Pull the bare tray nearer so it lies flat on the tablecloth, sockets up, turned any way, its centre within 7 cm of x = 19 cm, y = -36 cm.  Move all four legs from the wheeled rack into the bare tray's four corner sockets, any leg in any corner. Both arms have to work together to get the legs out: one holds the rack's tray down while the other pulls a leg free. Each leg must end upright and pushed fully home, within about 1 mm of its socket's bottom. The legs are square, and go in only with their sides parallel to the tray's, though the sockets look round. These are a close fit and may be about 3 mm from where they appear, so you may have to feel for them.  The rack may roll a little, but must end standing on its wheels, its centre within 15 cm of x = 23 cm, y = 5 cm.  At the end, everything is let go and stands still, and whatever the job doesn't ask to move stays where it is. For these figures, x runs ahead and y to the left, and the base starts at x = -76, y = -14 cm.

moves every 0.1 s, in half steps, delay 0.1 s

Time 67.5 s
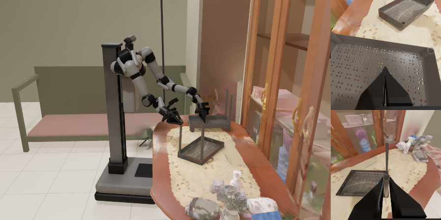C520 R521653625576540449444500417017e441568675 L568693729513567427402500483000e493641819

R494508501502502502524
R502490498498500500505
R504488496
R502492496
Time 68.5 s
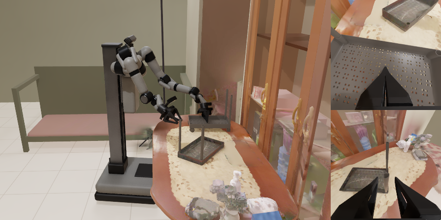C520 R519648628576543452447500415040e440562678 L574693729513568428402499482000e496637813

R581394548500470498500 L549490473
R600420570500470498500e482486502 L530494477
R599442582502472498500e487506487 L508500477
R598464588502476498500 L494510483
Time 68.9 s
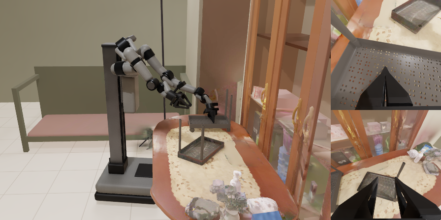C520 R538629641585543470467500406040e438554682 L583693726514568428402500482000e501627801

R596474590502478500500 L491516491
R592492595502480500500 L492516499
R584516596504482504500 L488518499
R583530598504484504500e539592454 L486520501
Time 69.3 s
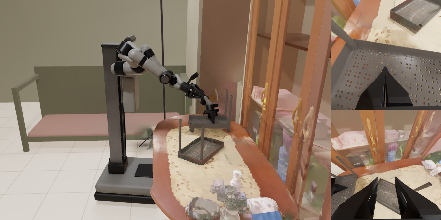C520 R556622657589540481480499402040e441560678 L583695726514567427402501482000e501626798

R582532596504486504500e551594466 L484526504
R576546589504490504500 L486524505
R571562587503492508500 L489524507
R572568593501490508500 L489522507
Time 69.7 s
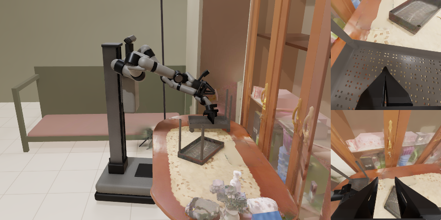C520 R574624679591540492491501400040e452573675 L582695725514566426401502483000e501627798

R576558597499490506500 L488522505
R579550602500488502500e582568534 L489522507
R575558599500490504500 L489522507
R560574578501496508500 L489520507
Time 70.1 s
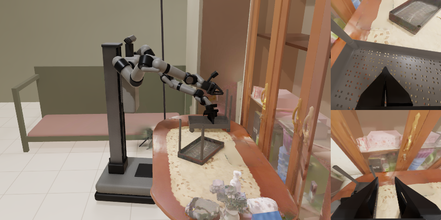C520 R591630699592540499499500400040e470580683 L583695725514566426401502483000e501627798

R552570571501498506500 L489520509
R538550556 L491520507
R529534543 L491520509
R514518519 L489520509
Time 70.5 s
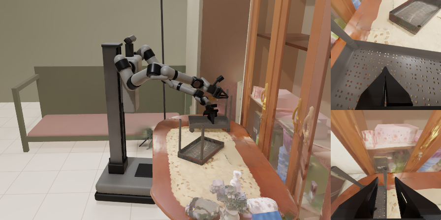C520 R601640712591542501501500400040e480592690 L583695724514566426402502483000e500627798

R504508504 L491520511
L491520511
L491520511
L491520511
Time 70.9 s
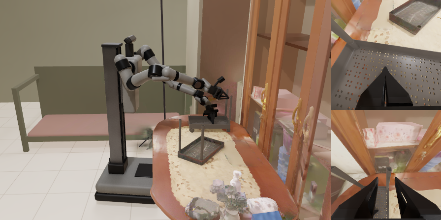C520 R602642714591542501501500400040e482594692 L583695724514565426402502483000e500627798

L489520509
L489520509
L491520511
L491520511
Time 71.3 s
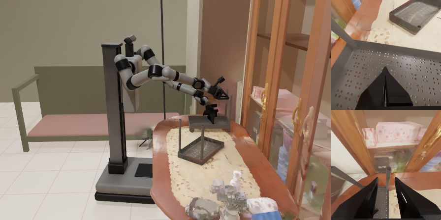C520 R602642714591542501501500400040e482594691 L583695724514565426402502482000e500627798

L491520511
L491520511
L491520511
L491520511
R484478500500494500500 L491520511
R466460501500486498500 L491520511
R455448495500482498500 L491518511
R457432488502482496500e447454457 L491520511
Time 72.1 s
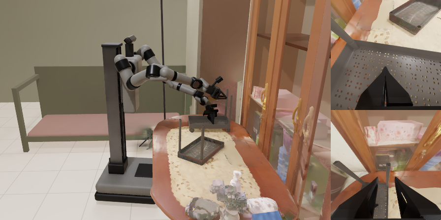C520 R596639713590544506507501400040e476592686 L583695724514565426402502482000e500627798

R450434467502486496500e439454454 L491520511
R443438454500488496500 L491520511
R442442444500490496500 L491520511
R440444444502490496500 L491520511
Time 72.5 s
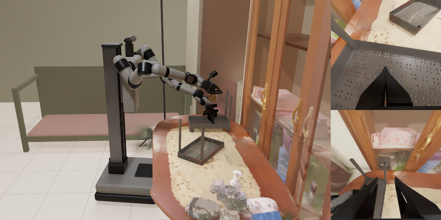C520 R585628705590542514515500401040e463588677 L583695724515565426402502482000e500627798

R438448444502490498500 L491520511
R438448444502490498500e418512464 L491520511
R465462467502494498500e452504481 L491520511
R489474495 L491520511
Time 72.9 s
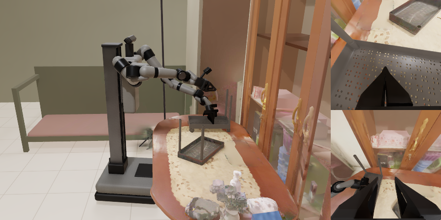C520 R575622695589542518519501402040e451590671 L583695724514565426402502483000e500627798

R501486512 L489520509
R499498510 L489520509
R499498508 L491520509
R499496508 L491520511
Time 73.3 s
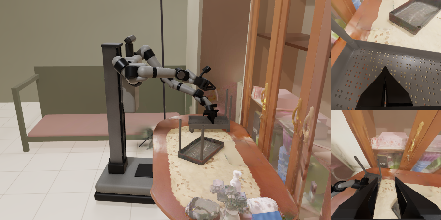C520 R575620694589541518520501402040e449590670 L583695724514565426402502483000e500627798

R500496504 L489520509
L491520509
L491520511
L489520509
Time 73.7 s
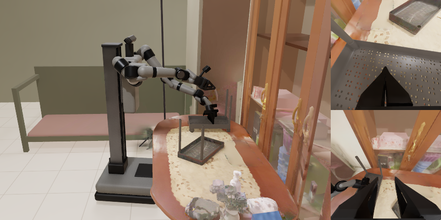C520 R575620695589541519520501402040e449590670 L583695724514566426402502483000e500627798

L491520511
L491520511
L491520511
R500498496e496502498 L491520511
R494494481498502498500e489506495 L491520511
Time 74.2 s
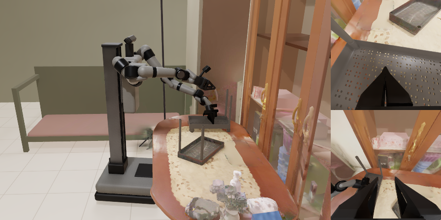C520 R575620695589541519521501402040e448590670 L583695724514565426402502482000e500627798

R486494457494504499500e477512492 L491520511
R477490434494508499500e465518488 L491520511
R470490421492510499500e458526486 L491520511
R465490413492512497500e454536487 L491520511
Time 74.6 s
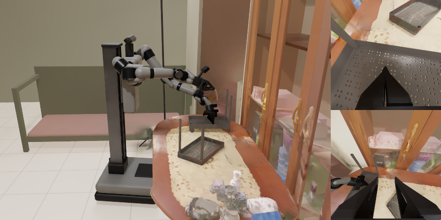C520 R571619685590542514517495402040e443594668 L583695724514565426402502482000e500627798

R461494410494512497500e453548489 L491520511
R457502412496514498500e455560493 L491520511
R457512418496514500500e460570498 L491520511
R462526427496512500500e470580503 L491520511
